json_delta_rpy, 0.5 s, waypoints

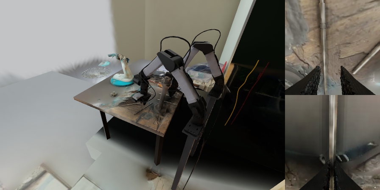R 324 -84 19, 14 3 -99, 22 -98 1, 7. L 421 206 52, 3 5 -100, 100 -9 2, 33. Camera -78 815 645, 53 -64 -55, -77 -64 0

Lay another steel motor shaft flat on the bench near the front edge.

{"right": {"position": {"x": 3.7, "y": 1.3, "z": 5.0}, "rotation": {"roll": 0.5, "pitch": -0.7, "yaw": -0.1}, "grip": 0.00}, "left": {"position": {"x": -9.0, "y": 6.9, "z": -41.3}, "rotation": {"roll": 2.4, "pitch": 1.4, "yaw": 0.5}, "grip": 0.36}}
